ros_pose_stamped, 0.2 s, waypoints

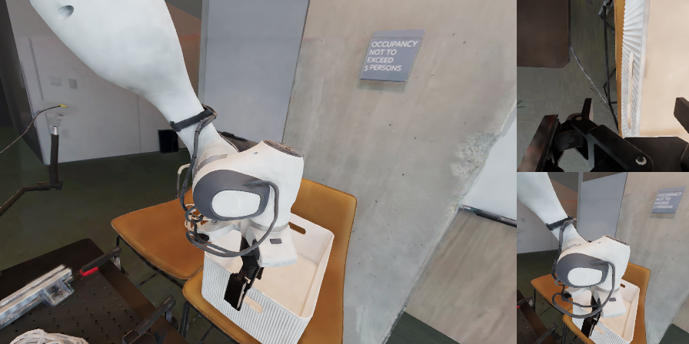R 447 -276 133, 0 7 -100, 99 12 1, 87. Camera 157 -441 541, 80 51 -33, 57 -81 14
pose: {position: {x: 0.4474, y: -0.2755, z: 0.1326}, orientation: {x: -0.663, y: -0.747, z: -0.027, w: 0.021}}
gripper: {position: 0.0874}

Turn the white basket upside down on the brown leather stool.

pose: {position: {x: 0.4478, y: -0.2753, z: 0.1304}, orientation: {x: -0.662, y: -0.749, z: -0.029, w: 0.022}}
